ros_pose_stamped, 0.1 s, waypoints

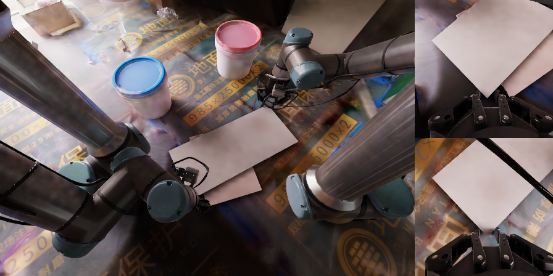R 404 -220 17, -11 3 -99, 28 96 0, 41. L -6 106 15, 11 -3 -99, -28 -96 0, 40. Camera -64 32 651, 43 3 -90, 2 -100 -2
right_pose: {position: {x: 0.4040, y: -0.2197, z: 0.0169}, orientation: {x: -0.141, y: -0.988, z: -0.007, w: 0.056}}
right_gripper: {position: 0.0408}
left_pose: {position: {x: -0.0059, y: 0.1060, z: 0.0154}, orientation: {x: 0.989, y: -0.140, z: 0.056, w: 0.007}}
left_gripper: {position: 0.0403}

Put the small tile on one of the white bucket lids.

right_pose: {position: {x: 0.4013, y: -0.2171, z: 0.0131}, orientation: {x: -0.137, y: -0.987, z: -0.012, w: 0.080}}
right_gripper: {position: 0.0400}
left_pose: {position: {x: -0.0058, y: 0.1056, z: 0.0132}, orientation: {x: 0.987, y: -0.138, z: 0.078, w: 0.010}}
left_gripper: {position: 0.0402}
